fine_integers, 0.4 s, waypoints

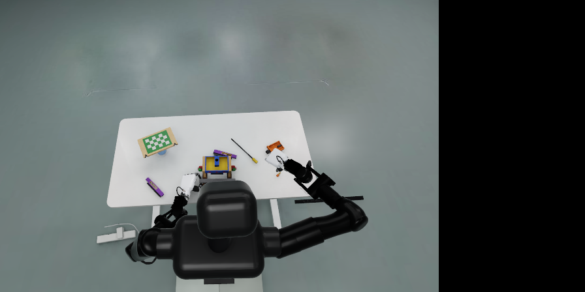R 388 -285 170, -10 13 -99, 81 59 0, 48, tips -45 116 186, -45 182 203, -49 123 148, -68 130 138, -88 137 128. L 367 99 22, 31 -70 -64, 94 16 29, 20, tips 36 113 189, 39 171 200, 43 125 148, 65 130 140, 85 134 133. Camera -90 -7 1309, 47 0 -88, -1 -100 0
38803,-28455,16994,-13519,-26614,-1101,4844,-4477,11561,18638,-4479,18190,20285,-4920,12341,14850,-6826,13004,13769,-8751,13677,12780,36662,9858,2229,15943,16504,-4068,2017,3618,11313,18900,3911,17139,20003,4328,12496,14766,6459,13018,14046,8542,13421,13296

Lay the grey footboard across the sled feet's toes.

38800,-28437,16997,-13532,-26623,-1101,5497,-4477,11578,18633,-4489,18153,20288,-4920,12341,14850,-6826,13004,13769,-8750,13677,12780,36766,10015,2109,15977,16496,-4003,0,3615,11298,18902,3911,17141,20003,4327,12496,14763,6459,13018,14046,8542,13421,13296
